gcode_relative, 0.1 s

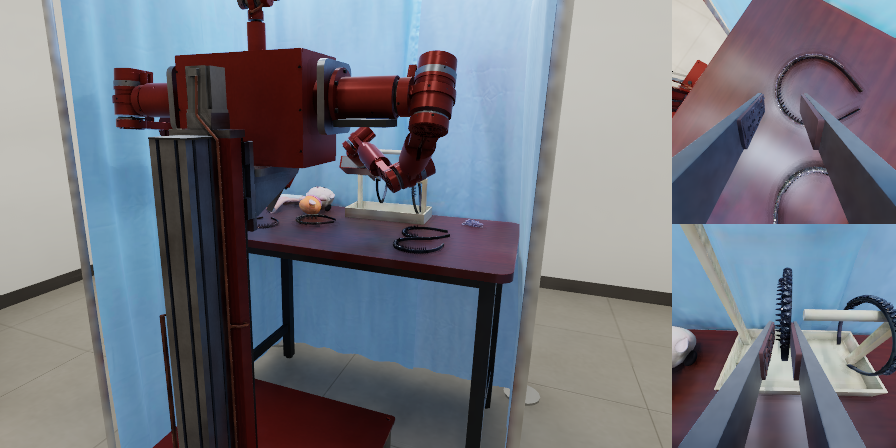R 679 -61 156, 91 -1 -42, -1 -100 1, 15. L 412 232 75, -24 41 -88, 87 49 -1, 36. Camera -867 -548 387, 89 38 -25, 39 -92 0

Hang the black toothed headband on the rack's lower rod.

T1 G91 G1 X-0.1 Y-1.9 Z-1.0 A0.0 B0.0 C0.0 S0.0
T2 G91 G1 X-0.9 Y-0.4 Z-1.2 A-0.1 B0.3 C-0.2 S36.0
